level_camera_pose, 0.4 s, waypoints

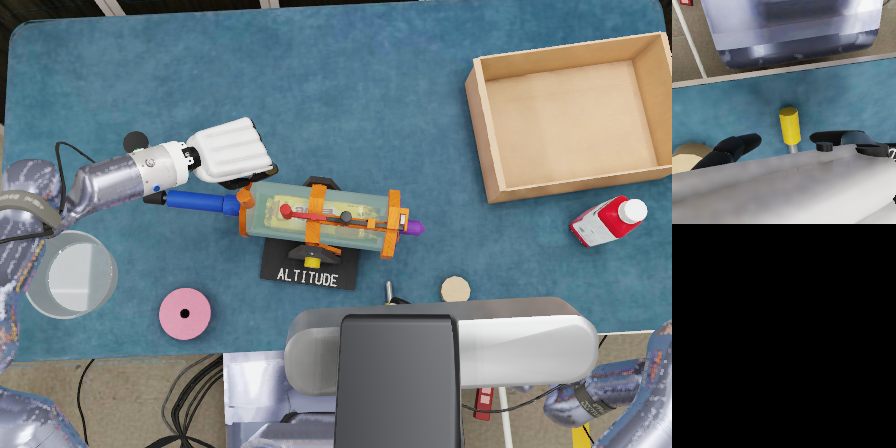R 115 1071 4, -8 99 11, -99 -9 7, 42, tips -31 74 149, -33 130 147, -39 82 102, -49 85 83, -67 89 77. L -130 868 216, 22 90 -37, 91 -5 41, 0, tips 36 91 134, 42 109 132, 48 81 97, 58 84 76, 74 85 68. Camera 1124, 0 99 17, 100 0 0
R529768251492599511401491507042t500500500i500500500m500500500r500500500l500500500 L468717304522590463591495541000t500500500i500500500m500500500r500500500l500500500

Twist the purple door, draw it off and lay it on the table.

R535759259470595488412477541050 L480722301528592475589484543000
